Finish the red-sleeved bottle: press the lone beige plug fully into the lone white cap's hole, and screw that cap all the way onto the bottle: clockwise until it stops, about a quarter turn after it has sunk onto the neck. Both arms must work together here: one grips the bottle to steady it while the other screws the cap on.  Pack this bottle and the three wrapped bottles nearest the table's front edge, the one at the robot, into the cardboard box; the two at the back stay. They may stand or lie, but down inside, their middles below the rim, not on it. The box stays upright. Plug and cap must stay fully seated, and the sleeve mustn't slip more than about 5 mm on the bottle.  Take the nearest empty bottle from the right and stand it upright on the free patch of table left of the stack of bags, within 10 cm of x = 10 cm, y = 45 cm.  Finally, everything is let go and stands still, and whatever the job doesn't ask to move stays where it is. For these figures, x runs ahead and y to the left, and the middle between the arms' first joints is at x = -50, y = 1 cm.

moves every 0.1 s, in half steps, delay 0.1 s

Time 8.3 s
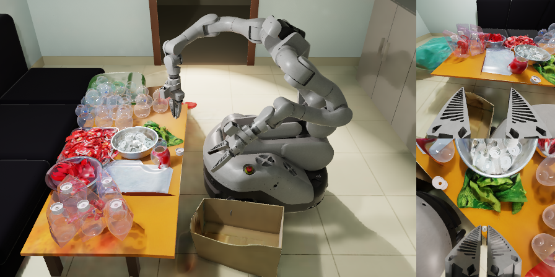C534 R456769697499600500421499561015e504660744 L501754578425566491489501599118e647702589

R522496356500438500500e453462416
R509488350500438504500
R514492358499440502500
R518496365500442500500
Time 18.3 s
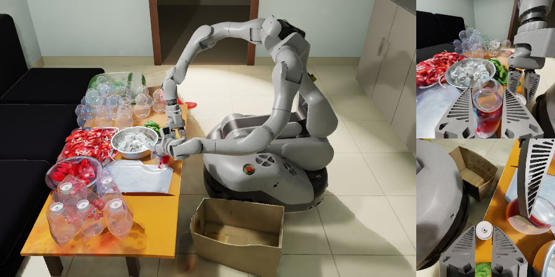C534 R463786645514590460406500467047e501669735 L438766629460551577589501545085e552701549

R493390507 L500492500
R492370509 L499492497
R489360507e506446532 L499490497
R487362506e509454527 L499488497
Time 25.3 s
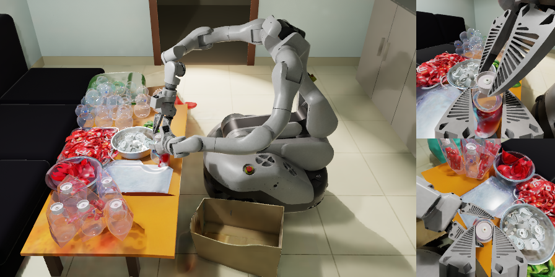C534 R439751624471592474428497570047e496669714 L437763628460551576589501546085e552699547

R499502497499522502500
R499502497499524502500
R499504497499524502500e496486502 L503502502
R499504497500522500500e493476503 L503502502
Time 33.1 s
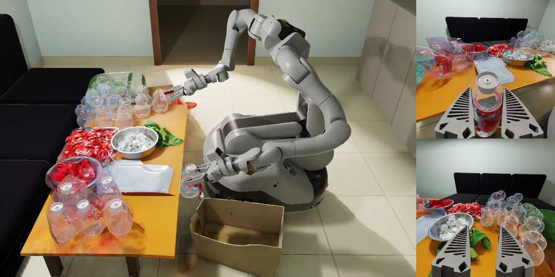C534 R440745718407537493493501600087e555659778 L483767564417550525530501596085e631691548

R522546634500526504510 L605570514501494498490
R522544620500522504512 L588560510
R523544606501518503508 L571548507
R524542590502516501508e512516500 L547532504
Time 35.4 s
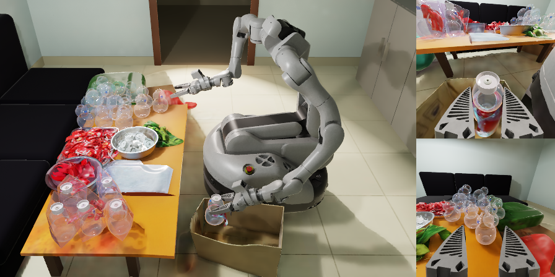C534 R446757754406533514515502599107e561664778 L505816568417551523527501596085e627707562

L484588495
L486564496
L485546498
L488530497
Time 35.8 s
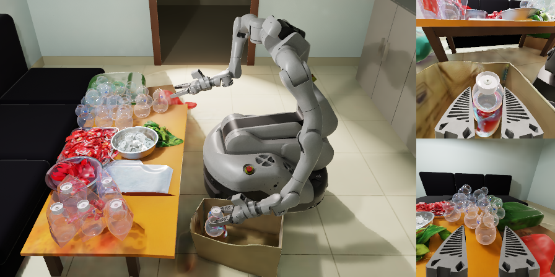C534 R446757754406533514515502599107e561664778 L505834568417551523527501596085e607718564

L487522499
L489510498
L487498499e493502500
L493496500e516498501
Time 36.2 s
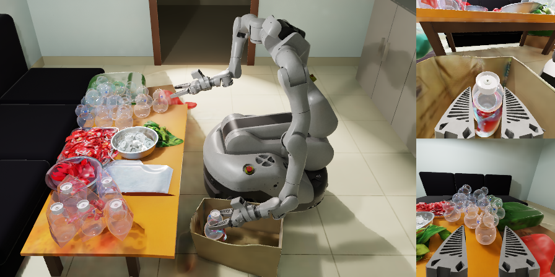C534 R446757754406533514515502599107e561664778 L504838566417551522527502596085e593721564

L495500511e510498499
L498500503e506496494
Le507496493
Le507496493
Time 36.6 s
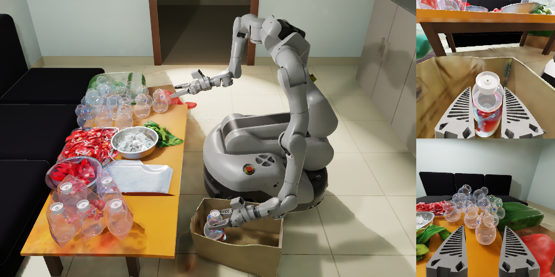C534 R446757754406533514515502599107e561664778 L504838567417550522526501596085e594721564

Le507496493
Le507494493
Le508494491
Le508494491
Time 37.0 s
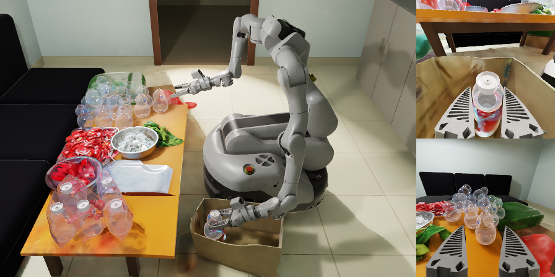C534 R446757754406533514515502599107e561664778 L504838567416550522526501596085e594721565

Le508494491
L500500500500500500522
L500500500500500500522
L500500500500500500520
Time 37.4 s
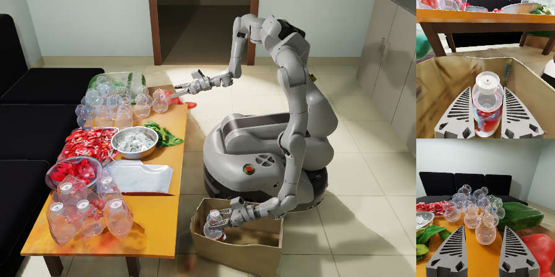C534 R446757754406533514515502599107e561664778 L504838567416550522527501596102e594721565

hold
hold
hold
hold
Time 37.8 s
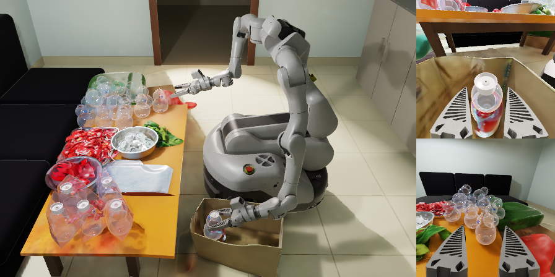C534 R446757754406533514515502599107e561664778 L504838567416550522527501596104e596721565

L504490498
L509478496
L525456494
L539438498
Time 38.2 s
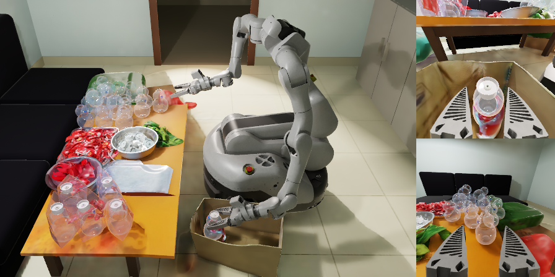C534 R446757754406533514515502599107e561664778 L503832566416549522527502596104e608720569

L535410501
L525388501
L517376503
L512374503
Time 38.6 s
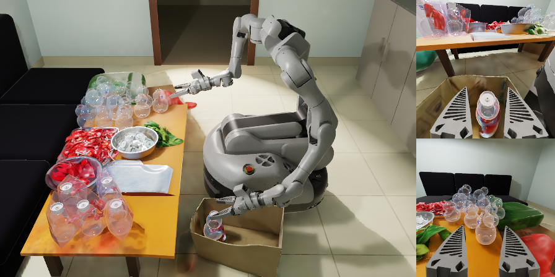C534 R446757754406533514515502599107e561664778 L506813565416549522527502596104e629713575

L489380491502490497500
L468388480500482496500
L444398465500474496500
L432404455500468496500
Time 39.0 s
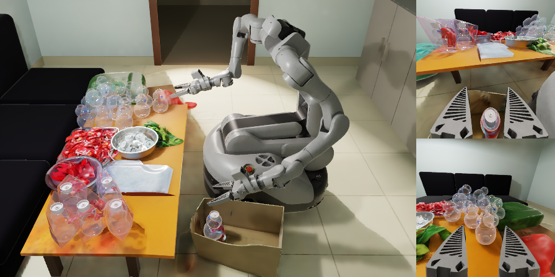C534 R446757754406533514515502599107e561664778 L501789561415551514518502598104e641705579

L421410453502464497500
L414410453504464498500
L405418455506462499500e428560514
L399422454506460501500
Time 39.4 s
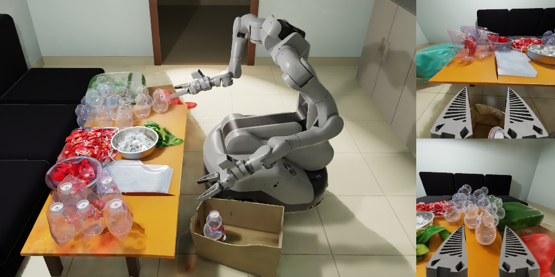C534 R446757754406533514515502599107e561664778 L483771549417554489488501599104e632713585

L390430453508456503500
L383438450508452503500
L375442450510450504496
L373446454510450506500
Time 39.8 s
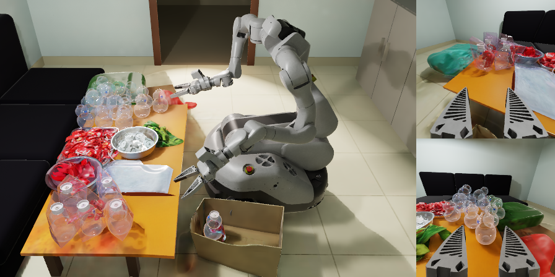C534 R446757754406533514515502599107e561664778 L465761538423555467459498591104e608725591

L373450458510450506495
L372452460513450506500e302482546
L370452466513454506500e312460529
L373448461509454508500
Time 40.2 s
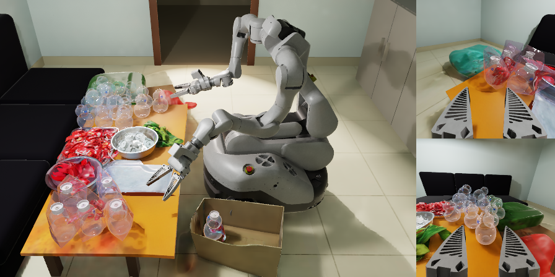C534 R446757754406533514515502599107e561664778 L442754527440557444428492569099e569726601

L385450468507460507495
L395454479507466507495e371430483
L417460481506474506500e404440466
L438466475503478502500
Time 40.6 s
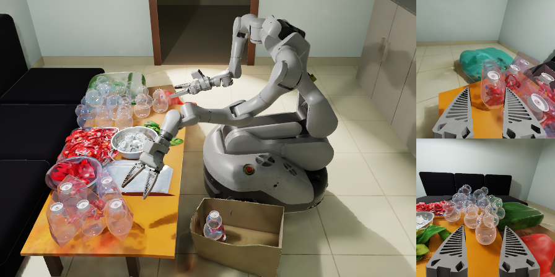C534 R446757754406533514515502599107e561664778 L421747519457559431411486544095e539713602

L460476482502486501500
L469478493501492503500
L489490491
L496494495
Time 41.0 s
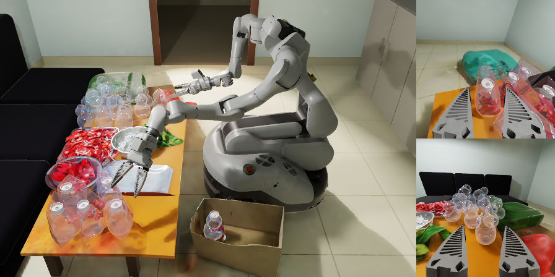C534 R446757754406533514515502599107e561664778 L415743517462559429408485537095e530707599

L501498494
L502500497
L502500497
L502500497
L502498497
L502498497
L502498497
L502500497
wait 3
L497508489
L493516481
L483530466
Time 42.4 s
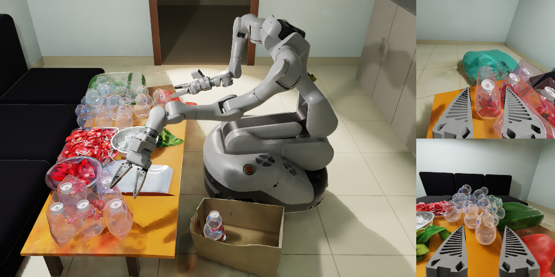C534 R446757754406533514515502599107e561664778 L415745515462559429408486537095e530706597

L475540454
L472540450
L471534451
L478522463
